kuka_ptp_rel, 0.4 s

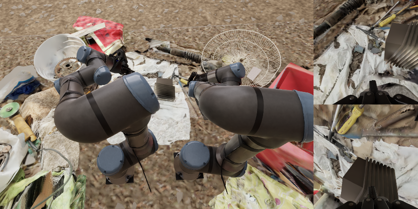R joints -101 -92 -137 -29 133 69, 412 -207 130, 28 64 -72, -90 -8 -43, 0. L joints -62 -87 -126 -60 50 105, 498 95 176, 27 -58 -77, -95 -27 -13, 0. Camera -188 -23 984, 50 -1 -87, -6 -100 -2

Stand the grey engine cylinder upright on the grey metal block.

R: PTP_REL {A1 -0.67, A2 -3.94, A3 -0.06, A4 3.55, A5 2.41, A6 1.77}
R: GRIP(0.0)
L: PTP_REL {A1 -0.71, A2 -0.60, A3 -2.51, A4 1.85, A5 -1.51, A6 5.07}
L: GRIP(0.0)
